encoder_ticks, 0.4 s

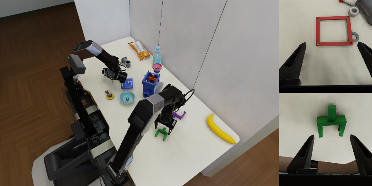R joints 9 123 -103 83 -6 -16, 297 -292 54, -17 -14 -98, 46 -88 5, 69. L joints -41 119 -74 66 49 -116, 274 262 50, 33 73 -59, 91 -41 1, 96. Camera -15 -563 831, 34 54 -77, 85 -53 0
2149,3446,871,2994,1980,1865,69,1581,3404,1207,2801,2609,730,96

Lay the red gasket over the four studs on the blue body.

2149,3446,871,2994,1980,1865,70,1609,3417,1231,2749,2634,763,98
